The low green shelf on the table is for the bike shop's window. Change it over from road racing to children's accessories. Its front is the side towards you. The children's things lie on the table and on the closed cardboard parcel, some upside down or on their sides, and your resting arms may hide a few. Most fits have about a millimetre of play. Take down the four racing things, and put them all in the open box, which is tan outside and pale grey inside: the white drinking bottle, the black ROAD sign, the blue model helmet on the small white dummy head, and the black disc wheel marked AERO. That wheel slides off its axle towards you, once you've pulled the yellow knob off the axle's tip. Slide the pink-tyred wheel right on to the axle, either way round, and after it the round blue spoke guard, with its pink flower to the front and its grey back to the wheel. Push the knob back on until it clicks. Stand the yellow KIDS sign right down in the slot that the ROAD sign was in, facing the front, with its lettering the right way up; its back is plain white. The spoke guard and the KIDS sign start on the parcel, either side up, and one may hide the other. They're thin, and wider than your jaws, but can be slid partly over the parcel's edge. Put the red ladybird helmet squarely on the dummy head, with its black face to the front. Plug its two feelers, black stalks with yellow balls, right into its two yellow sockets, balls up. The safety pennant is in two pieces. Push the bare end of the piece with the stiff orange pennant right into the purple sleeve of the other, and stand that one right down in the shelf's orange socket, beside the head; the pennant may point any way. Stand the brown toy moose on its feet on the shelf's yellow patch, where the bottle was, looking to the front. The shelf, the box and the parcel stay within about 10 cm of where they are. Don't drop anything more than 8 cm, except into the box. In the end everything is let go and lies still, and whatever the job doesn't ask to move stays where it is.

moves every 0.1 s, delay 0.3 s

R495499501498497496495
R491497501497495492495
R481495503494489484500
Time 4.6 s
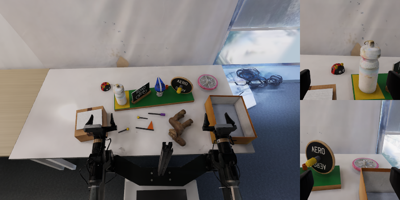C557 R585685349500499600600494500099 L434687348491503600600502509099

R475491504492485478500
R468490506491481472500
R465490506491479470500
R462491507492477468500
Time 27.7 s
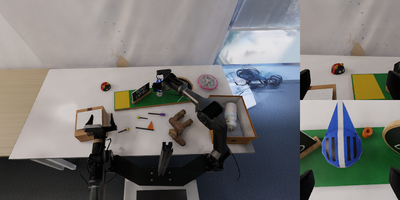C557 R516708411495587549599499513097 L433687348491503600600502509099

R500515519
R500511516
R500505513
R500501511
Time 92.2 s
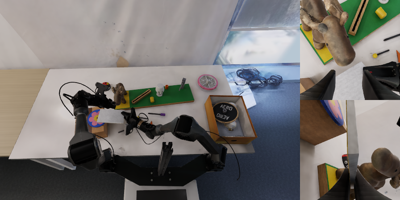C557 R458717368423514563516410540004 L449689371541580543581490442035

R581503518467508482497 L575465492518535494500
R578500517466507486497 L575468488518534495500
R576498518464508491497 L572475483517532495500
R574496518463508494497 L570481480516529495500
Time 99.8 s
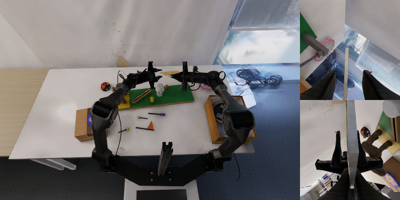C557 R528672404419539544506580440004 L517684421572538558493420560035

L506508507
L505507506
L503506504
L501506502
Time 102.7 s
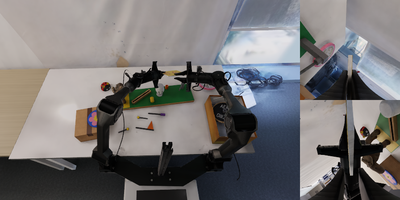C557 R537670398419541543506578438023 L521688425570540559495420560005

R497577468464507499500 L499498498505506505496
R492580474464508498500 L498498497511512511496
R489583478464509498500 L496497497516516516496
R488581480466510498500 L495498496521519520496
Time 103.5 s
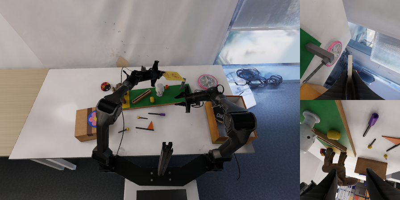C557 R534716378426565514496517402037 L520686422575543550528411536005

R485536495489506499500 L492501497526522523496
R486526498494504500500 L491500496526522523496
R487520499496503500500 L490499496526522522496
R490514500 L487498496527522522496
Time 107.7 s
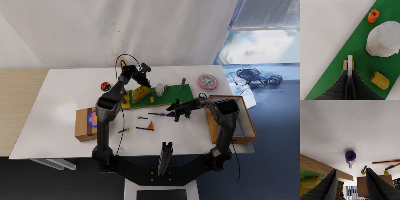C557 R525735375428568508488499401037 L492709419536588531566499425005

L500508500
L500511501
L500514501498500501496
L500515501
L498515500500500499496
L500500500500500500496
hold
L500495500
L500494499
L500495499
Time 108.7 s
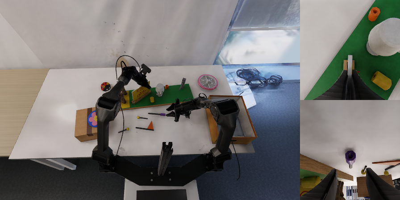C557 R525735375428568508488499401037 L492711419536588531566499425005

L500495499
L499496499501500499496
L498497499502500499496
L498499498
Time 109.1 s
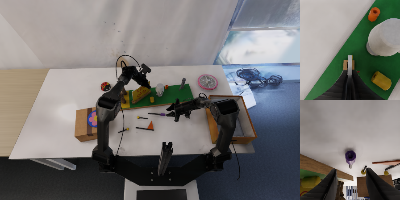C557 R525735375428568508488499401037 L492711419536588531566499425005

L498500498503499498496
L498502499502499498496
L498505500
L498504500
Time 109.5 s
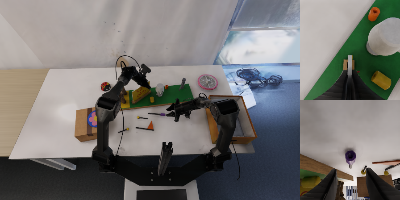C557 R525735375428568508488499401037 L492711418536587532566500425005

L498502500
hold
hold
hold
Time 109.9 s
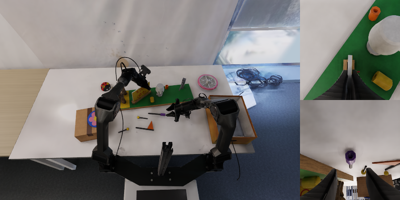C557 R525735375428568508488499401037 L492712418537587533566501425005

hold
hold
hold
hold
hold
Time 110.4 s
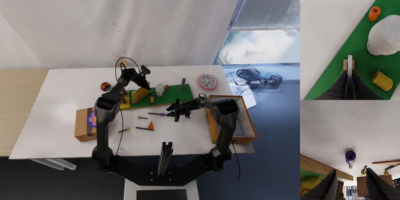C557 R525735375428568508488499401037 L492712418538586533566500425005

R494506500 L500500500500500500514
R488512501 L500500500500500500512
R484516502 L497490497500500500507
R483516504 L494481495
R486513504 L492478493
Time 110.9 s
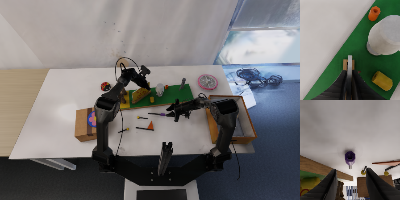C557 R523738375428569507488498401037 L492712418538586533566500425015

R489511504 L491479494
R492508503 L492484497
R494506502 L493487499
R496503502 L495492501
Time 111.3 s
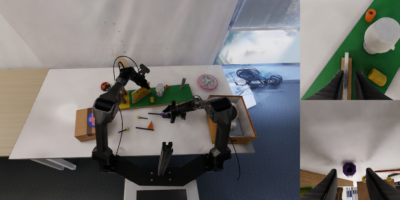C557 R519742375428569507488498401037 L491706415539586533566499425015

R498502501 L496496502
R500502500 L497497502
R501502500 L496498502
R501502500 L496498502
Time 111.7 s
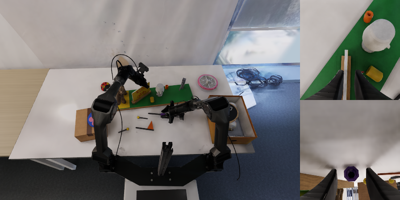C557 R517743376427568508488498401037 L490703415539586533566499425015

R501502500 L497498502
R501502500 L497498502
R501502500 L498499502
R501502500
R501502500
hold
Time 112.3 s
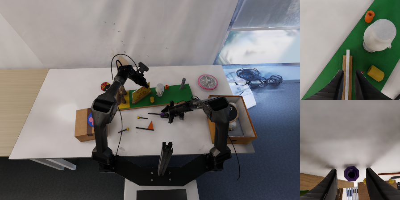C557 R517743376427568508488499401037 L489703415538586533566500425015

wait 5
R500501499501500500463 L492498500500496499500
R500501499501500500463 L485495501499491498500
R501490498500500500479 L469490502499482496540
R502478497499500500486 L457485504499475494540
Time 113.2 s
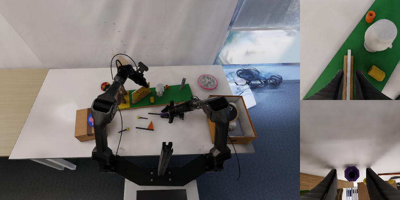C557 R517743377427568509487500401019 L488702415538586534568499426015

R503467502504496498486 L445482504499468492540
R502458507510492497486 L437480504499464492540
R504457516519485493490 L431483503499462492535
R506459524525480491490 L427485501499462493518
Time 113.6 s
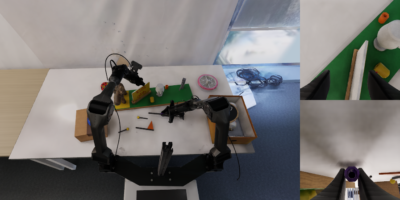C557 R518741376429570508488499401015 L476698416533585541583494444062

R509463527528477489490 L423492497498463495505
R510465528529475488490 L420497494497464497500
R511468527528473487490 L419505491496466498500
R510469527527472486490 L420511488496469498500
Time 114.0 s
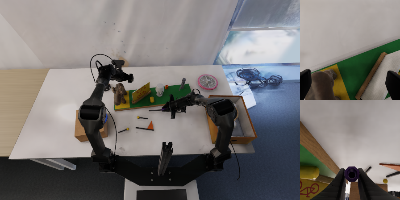C557 R520731383434575510509521403015 L452693416519584551598487485097

R511469526526471486490 L424523485496475499500
R511471525525470485490 L429533483496480501500
R512474524523470484490 L444544483497488505500
R513475524522470482490 L456553483498493507500
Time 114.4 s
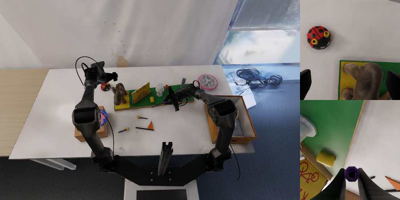C557 R522723393443580516541545420015 L425696412502587550596485522097

R513475524522471481490 L476556489499499509500
R513474524522470481490 L489554494500502511500
R512474523522471480490 L498545500501503510500
R512473523522471480490 L503537503501504508500
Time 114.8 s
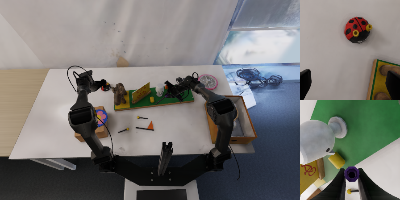C557 R526716404454586520574550456015 L408713405491588546593491535097

R511473524522472479490 L503527507502503504500
R510472525522472479490 L502521509
R508471527524473479490 L501516508
R506470529525474480490 L502513507
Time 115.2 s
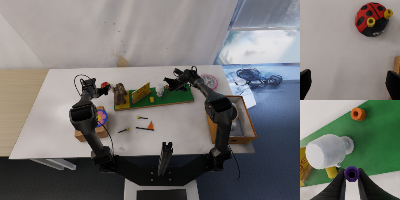C557 R530711412464589528591540489015 L407723405485587547595499532097

R499471532527476482490 L502509504
R494470535529477485490 L503505503
R490477532526481489490 L503503503
R490483528523485492490 L503502503
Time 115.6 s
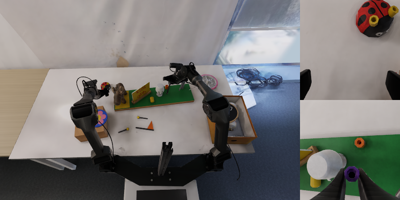C557 R530704423473586543595516528015 L407728407485587547595499532097

R493492518515491496490 L503502503
R497498510509495498490 L503502502
R500501503504497499490 L503502502
R500501500 L502502501
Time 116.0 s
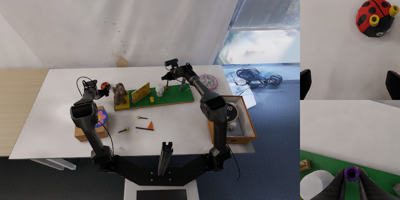C557 R527702431471578555590502544015 L407728407485587547595499532097

R501497499 L501502500
R501493499
R500491500
R500491500
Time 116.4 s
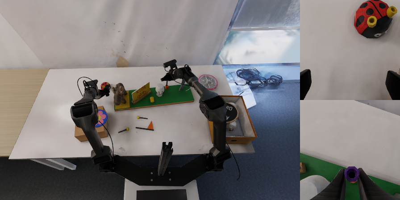C557 R527705432472578556589499546015 L407728408485586548595499531097

R500490500
R500490499
R500490500
R501491500
R501492500
R501494500
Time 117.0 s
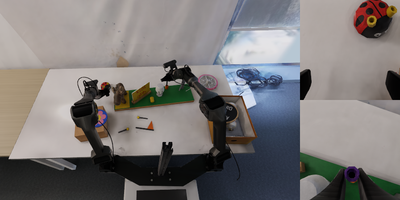C557 R526705432471578556589499546015 L407728408485586548595499531097

R501497500
hold
hold
hold
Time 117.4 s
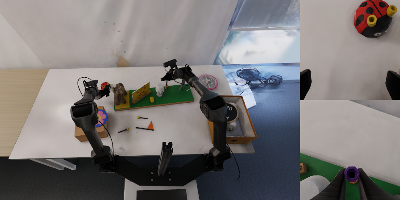C557 R526703432471577557588499547015 L407728408485586548595499531097

R504502500
R506504499
R505504499
R502503500
hold
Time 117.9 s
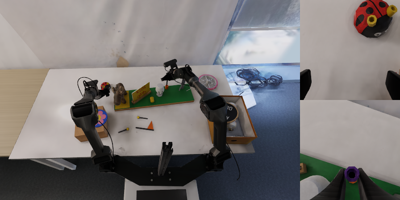C557 R528704432471577557589499546015 L407728408485586548595499531097

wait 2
R499503500
R498506499499501500490
R499507500
R498507500
R498508499
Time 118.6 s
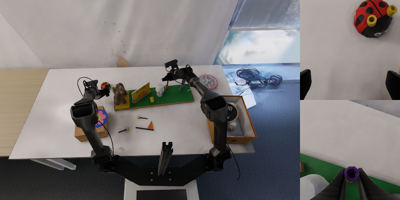C557 R528704432471576557589499546015 L407728408485586548595499531097

R498509499
R498510498497500500490
R498510498
R498512499
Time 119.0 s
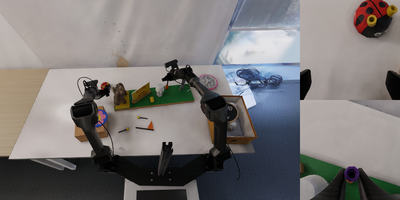C557 R528705432471576558589499546015 L407728408485586548595499531097

R498515500497500499490
R498517500497500499490
R498517500
R497517500
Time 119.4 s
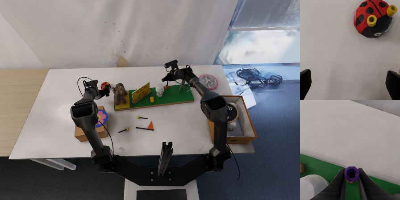C557 R528706432471577557589500546015 L407728408485586548595499531097

R497517500
R498518499499499499490
R499519499
R498518498501499499490
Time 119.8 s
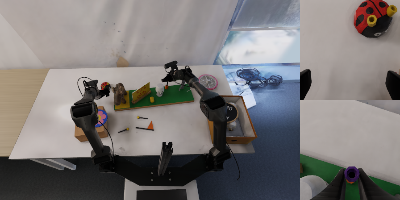C557 R527708433471577557589500545015 L407728408485586548595499531097

R498514499
R498511499
R499507499
R499506499
